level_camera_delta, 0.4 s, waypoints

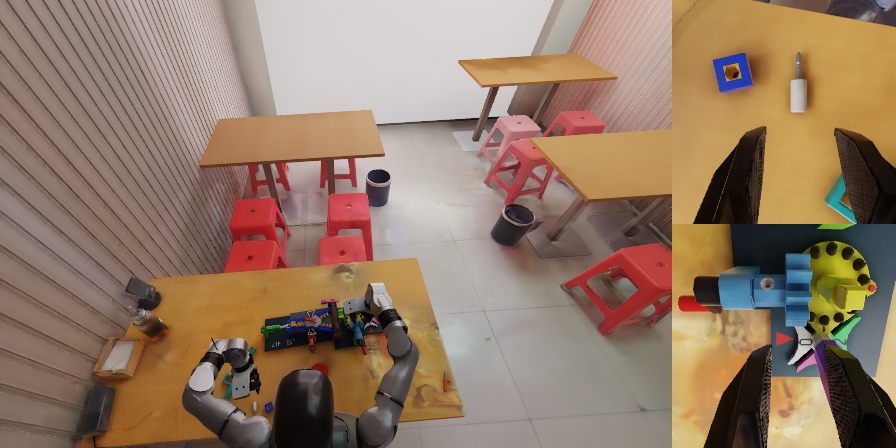R 68 972 429, -18 98 -2, -15 -1 99, 27. L -306 1030 208, 12 87 -48, -97 0 -24, 38. Camera 1085, -2 74 67, 100 3 0

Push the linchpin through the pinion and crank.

R500500500500500500501 L501513493500499499487
